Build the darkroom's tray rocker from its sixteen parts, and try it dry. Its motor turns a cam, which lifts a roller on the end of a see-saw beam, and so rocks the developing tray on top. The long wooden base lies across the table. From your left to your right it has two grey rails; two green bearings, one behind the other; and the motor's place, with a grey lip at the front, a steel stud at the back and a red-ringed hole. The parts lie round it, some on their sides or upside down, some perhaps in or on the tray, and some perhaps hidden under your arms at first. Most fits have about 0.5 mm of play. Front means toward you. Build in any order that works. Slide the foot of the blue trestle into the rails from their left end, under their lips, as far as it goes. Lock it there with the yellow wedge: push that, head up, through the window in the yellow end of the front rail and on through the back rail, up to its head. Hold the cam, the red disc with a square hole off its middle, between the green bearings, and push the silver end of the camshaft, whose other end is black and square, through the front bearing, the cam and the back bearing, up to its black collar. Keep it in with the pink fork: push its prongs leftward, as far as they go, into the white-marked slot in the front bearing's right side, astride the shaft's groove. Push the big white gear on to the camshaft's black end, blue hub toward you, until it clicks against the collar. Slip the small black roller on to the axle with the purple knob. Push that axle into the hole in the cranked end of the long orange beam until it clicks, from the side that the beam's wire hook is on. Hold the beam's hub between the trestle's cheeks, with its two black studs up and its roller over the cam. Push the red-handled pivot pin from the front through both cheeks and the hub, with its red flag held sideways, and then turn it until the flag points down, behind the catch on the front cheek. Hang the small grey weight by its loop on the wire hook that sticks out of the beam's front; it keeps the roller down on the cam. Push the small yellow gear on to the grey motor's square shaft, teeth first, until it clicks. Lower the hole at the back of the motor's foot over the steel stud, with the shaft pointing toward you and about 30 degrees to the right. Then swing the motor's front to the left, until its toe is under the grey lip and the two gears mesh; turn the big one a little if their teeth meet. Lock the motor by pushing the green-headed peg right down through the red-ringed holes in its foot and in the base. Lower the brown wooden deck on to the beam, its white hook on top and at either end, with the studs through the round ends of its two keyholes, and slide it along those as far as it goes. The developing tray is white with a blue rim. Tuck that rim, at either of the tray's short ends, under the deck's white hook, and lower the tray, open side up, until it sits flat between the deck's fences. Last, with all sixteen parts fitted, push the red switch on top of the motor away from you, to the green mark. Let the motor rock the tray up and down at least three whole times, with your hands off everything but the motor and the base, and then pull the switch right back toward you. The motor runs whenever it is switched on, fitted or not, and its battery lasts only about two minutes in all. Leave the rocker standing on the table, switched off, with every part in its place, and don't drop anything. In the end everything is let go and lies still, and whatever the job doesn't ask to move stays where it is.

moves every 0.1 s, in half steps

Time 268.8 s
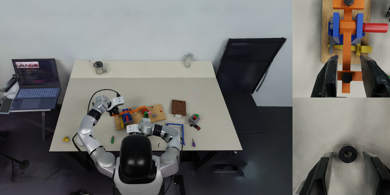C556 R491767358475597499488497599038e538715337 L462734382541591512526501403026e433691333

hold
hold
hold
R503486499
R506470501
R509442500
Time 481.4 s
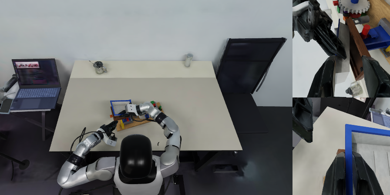C556 R463723371407536489479475594008e536706341 L464722358559536572465592483030e416711284

R499516502506500483493
R499516502506502481493
R500516504506502481493
R501518503505502480493
R503520503505502480493
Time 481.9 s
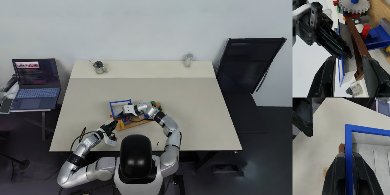C556 R462727370413549490474474593008e535703342 L464722358559536572465592483030e416711284

R501520503507502479493
R501516503505502485493
R503510503501504492493
R503504503
R503504503
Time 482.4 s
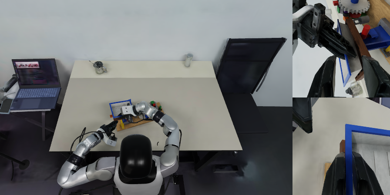C556 R462728370417555492473473592008e534701342 L464722358559536572465592483030e416711284

R503504503
R503504503
R503504503
R504504502
R504504502
R504502502
hold
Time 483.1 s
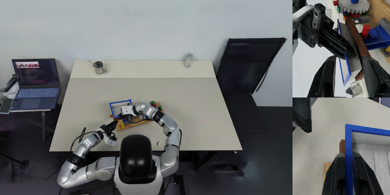C556 R462728370417555492473473592008e534701342 L464722358559536572465592483030e416711284

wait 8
R500504500502500496493
R501506503502500495493
R501508503501502492493
R503510503501502492493
R502512501502502490493
R502512501503502488493
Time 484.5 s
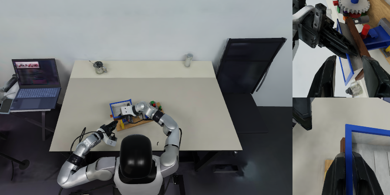C556 R462729370420559493472473592008e534700342 L464722358559536572465592483030e416711284

R502514501503502488493
R500514500503500488493
R499510502501500492493
R501508503
R500506500
